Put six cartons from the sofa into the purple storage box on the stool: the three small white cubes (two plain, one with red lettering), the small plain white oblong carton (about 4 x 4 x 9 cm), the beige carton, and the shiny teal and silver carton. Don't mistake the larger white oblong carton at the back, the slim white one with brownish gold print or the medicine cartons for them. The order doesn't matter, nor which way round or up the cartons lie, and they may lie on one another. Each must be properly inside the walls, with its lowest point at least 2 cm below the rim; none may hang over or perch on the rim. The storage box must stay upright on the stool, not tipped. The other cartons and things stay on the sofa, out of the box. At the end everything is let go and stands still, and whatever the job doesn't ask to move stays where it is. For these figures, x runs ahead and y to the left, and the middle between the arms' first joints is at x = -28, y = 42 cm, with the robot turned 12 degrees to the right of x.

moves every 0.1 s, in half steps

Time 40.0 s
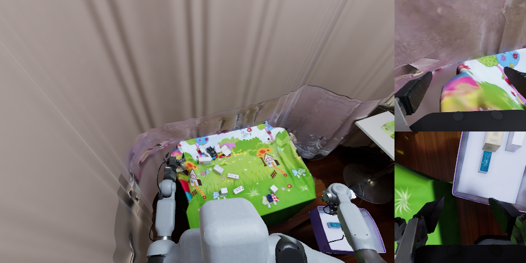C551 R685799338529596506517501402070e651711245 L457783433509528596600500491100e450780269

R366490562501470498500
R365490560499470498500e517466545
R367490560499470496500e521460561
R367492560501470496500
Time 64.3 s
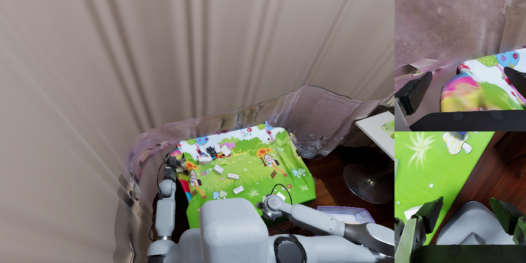C551 R588794330511598513574501433072e655694278 L457783433509528596600500491100e450780269

R368496526496470501500
R369500530496472501500
R384510530498480501500
R396520529501488502500
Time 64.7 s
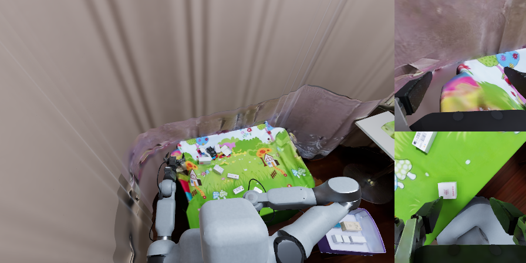C551 R562795335508599513584500446072e641688318 L457783433509528596600500491100e450780269

R426522518498494501500
R454520513
R479512508e489536513
R495504504e507532494
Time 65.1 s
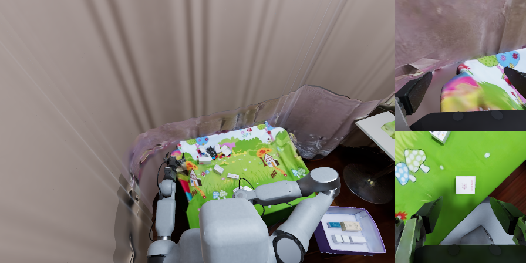C551 R554798337508599512585500448072e632692330 L457783433509528596600500491100e450780269

hold
hold
hold
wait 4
R503518503
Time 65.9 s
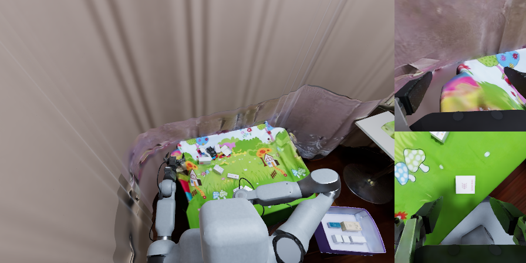C551 R554798337507599512585500447072e633695329 L457783433509528596600500491100e450780269

R507536509
R511564509
R511582511e498544499
R512578505e496544501
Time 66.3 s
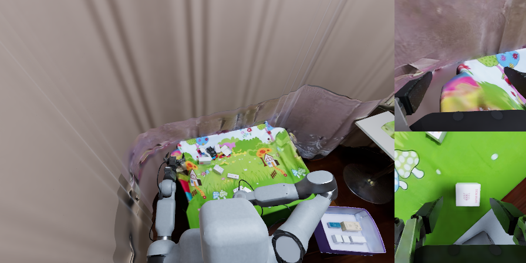C551 R555810340507599513585501447072e632700330 L457783433509528596600500491100e450780269

R506566500
R502544501
R504530499
R502514499500498500460
